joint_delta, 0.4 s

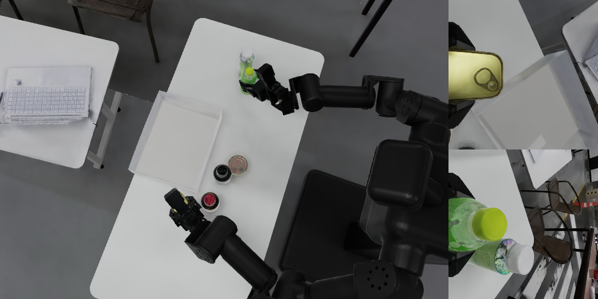R joints -5 -29 16 -101 -54 24 -55, 538 -346 125, 76 -41 -51, -48 -88 -1, 57. L joints -40 24 -29 -82 19 71 -21, 606 189 129, 48 -28 -83, -51 -86 0, 59. Camera 410 282 1540, 8 -23 -97, -94 -33 0

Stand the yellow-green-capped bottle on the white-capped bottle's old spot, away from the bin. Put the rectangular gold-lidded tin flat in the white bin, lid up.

R568456468449485488511459 L479388560531488558609459
